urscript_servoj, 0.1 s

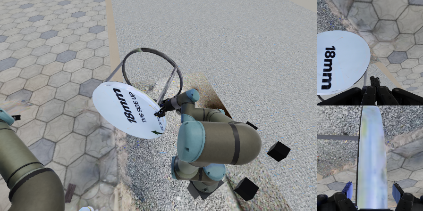R joints 53 -98 140 -145 -48 -69, 485 -229 466, 53 43 -73, -61 79 2, 71. L joints 110 -74 76 -111 -133 64, 644 440 716, 46 -55 -70, 77 64 0, 1. Camera -69 118 1321, 53 -34 -77, -54 -84 0
servoj([0.9176, -1.7172, 2.4455, -2.5346, -0.8447, -1.1976]) # right
rq_move(47) # right
servoj([1.9267, -1.2853, 1.3242, -1.9406, -2.3129, 1.1149]) # left
rq_move(253) # left

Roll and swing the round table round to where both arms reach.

servoj([0.9312, -1.7109, 2.4368, -2.5435, -0.8528, -1.1733]) # right
rq_move(49) # right
rq_move(254) # left
